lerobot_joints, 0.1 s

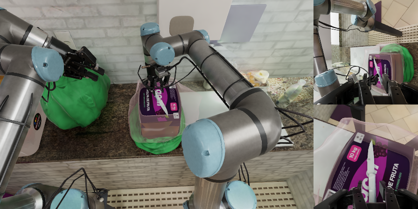R joints 107 -75 81 -84 -91 -5, 479 -31 259, -21 -9 -97, -38 92 0, 41. L joints 79 -108 94 -87 -134 -16, 363 181 513, 0 -71 -71, 1 71 -71, 36. Camera -91 -1 981, 56 -2 -83, -5 -100 0
{"right_j1.pos": 106.9, "right_j2.pos": -74.6, "right_j3.pos": 81.3, "right_j4.pos": -83.9, "right_j5.pos": -91.3, "right_j6.pos": -5.4, "right_grip.pos": 46, "left_j1.pos": 78.6, "left_j2.pos": -108.2, "left_j3.pos": 93.8, "left_j4.pos": -86.8, "left_j5.pos": -134.1, "left_j6.pos": -15.6, "left_grip.pos": 41}

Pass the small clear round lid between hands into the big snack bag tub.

{"right_j1.pos": 102.4, "right_j2.pos": -83.5, "right_j3.pos": 83.3, "right_j4.pos": -80.9, "right_j5.pos": -91.3, "right_j6.pos": -2.8, "right_grip.pos": 92, "left_j1.pos": 78.6, "left_j2.pos": -108.2, "left_j3.pos": 93.8, "left_j4.pos": -86.8, "left_j5.pos": -134.1, "left_j6.pos": -15.6, "left_grip.pos": 41}
